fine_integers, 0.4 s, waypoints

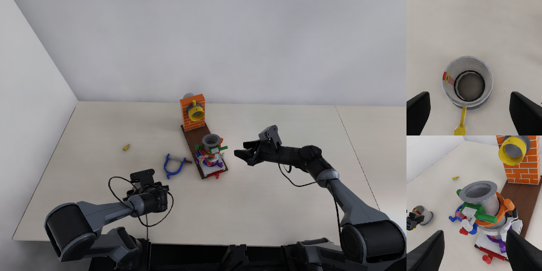R 302 -83 244, 40 80 -44, 72 -57 -39, 60. L 199 284 86, 41 46 -79, 44 -86 -27, 75. Camera -117 41 929, 57 2 -82, 3 -100 0
30198,-8316,24382,-20589,-7055,-9662,5978,19853,28397,8593,-26009,-5031,-7241,7504

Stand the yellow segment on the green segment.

30199,-8315,24381,-20597,-7082,-9652,6032,20567,29755,6634,-25963,-5401,-7332,7554
